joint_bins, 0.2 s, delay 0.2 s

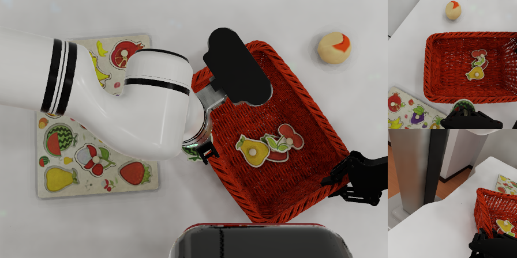R joints 15 76 -125 -72 -65 -73 40, 174 -174 80, -19 72 -67, 81 51 31, 14. L joints -87 -81 -22 -105 -83 59 139, 244 44 140, 4 -5 -100, -86 -51 -1, 11. Camera 139 39 851, 17 2 -99, 1 -100 -2

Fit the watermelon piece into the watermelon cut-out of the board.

128 128 128 128 128 128 128 42 143 140 130 120 137 126 107 1
